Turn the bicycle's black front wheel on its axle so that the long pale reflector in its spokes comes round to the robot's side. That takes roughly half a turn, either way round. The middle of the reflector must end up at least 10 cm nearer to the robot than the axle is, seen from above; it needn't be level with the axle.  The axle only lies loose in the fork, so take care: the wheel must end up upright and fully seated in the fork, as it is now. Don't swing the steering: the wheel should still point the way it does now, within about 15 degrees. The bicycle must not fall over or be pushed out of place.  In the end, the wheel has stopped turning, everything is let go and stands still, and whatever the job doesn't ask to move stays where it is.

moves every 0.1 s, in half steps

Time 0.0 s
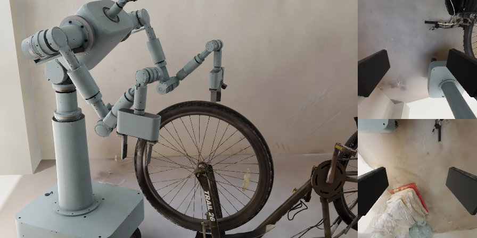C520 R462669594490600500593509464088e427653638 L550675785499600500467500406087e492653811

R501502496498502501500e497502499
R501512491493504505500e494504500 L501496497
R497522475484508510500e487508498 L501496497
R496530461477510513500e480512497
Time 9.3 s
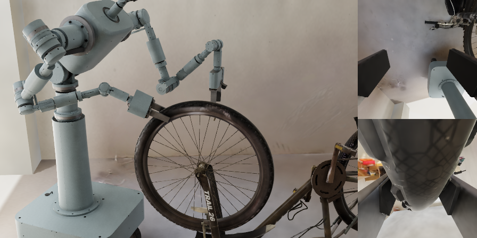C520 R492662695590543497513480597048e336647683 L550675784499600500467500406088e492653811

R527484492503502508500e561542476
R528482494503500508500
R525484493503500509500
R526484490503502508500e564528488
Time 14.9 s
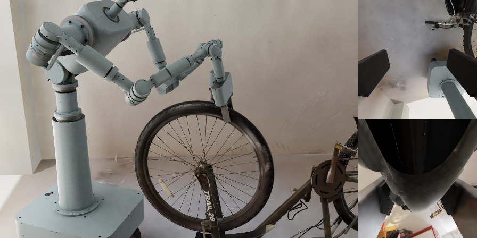C520 R556658677523596514536478591048e466610625 L550675784499600500467500406088e492653811

R508504497
R508502497501500502500e509474490
R506502498499500504500e510472488
R506504494
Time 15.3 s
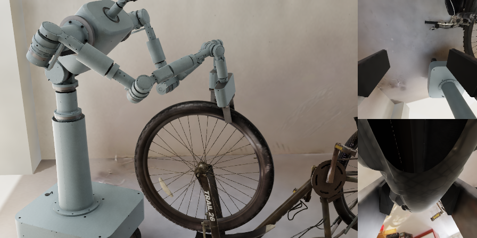C520 R558658677520597515536478591048e468606624 L550675784499600500467500406088e492653811

R506502498
R504502499
R503502497501500502500
R504502499e507480495
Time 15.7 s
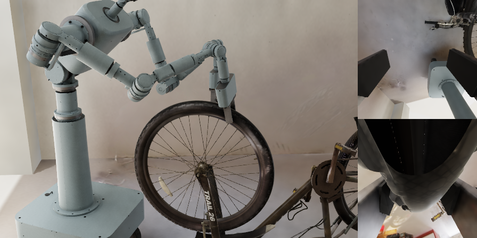C520 R559659676520597515537478590048e468604625 L550675784499600500467500406088e492653811

R504502499501498502500e506480494
R504500494
R505500496501500502500
R504502499
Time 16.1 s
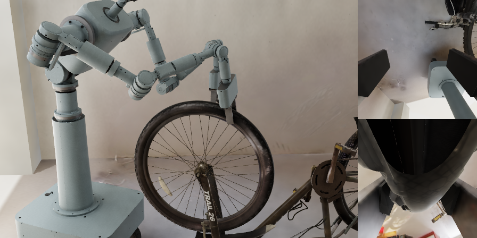C520 R559659676518597516537478590048e469602624 L550675784499600500467500406088e492653811

R504502499499500503500
R504502499
R504502499
R504502499501500502500
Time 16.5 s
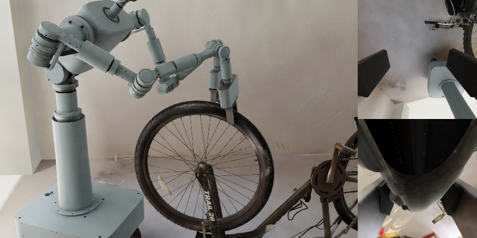C520 R560660676517597516537479590048e470600626 L550675784499600500467500406088e492653811

hold
hold
hold
hold
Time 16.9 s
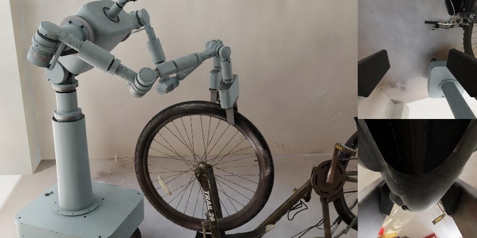C520 R560660676517597516537479590048e470600626 L550675784499600500467500406088e492653811

R500500500500500500523
R499500498500500500523
R500500500500500500508
hold
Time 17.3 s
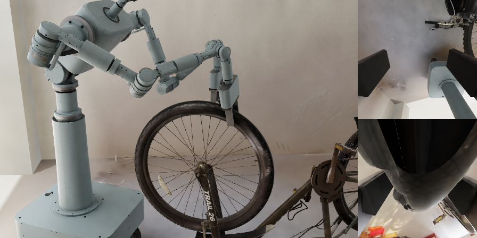C520 R560660675516597515537480591071e470600626 L550675784499600500467500406088e492653811

hold
hold
R494474494501500504517
R485450488502500506517
R474426480503500509500
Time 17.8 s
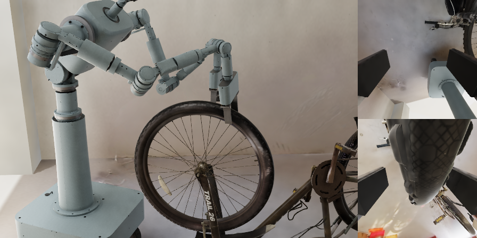C520 R557654673512598516538481590088e471597624 L550675784499600500467500406088e492653811

R463412473505500513500
R455414463504500518500
R447418460505500519500e503452463
R442424457507502519500e499458456
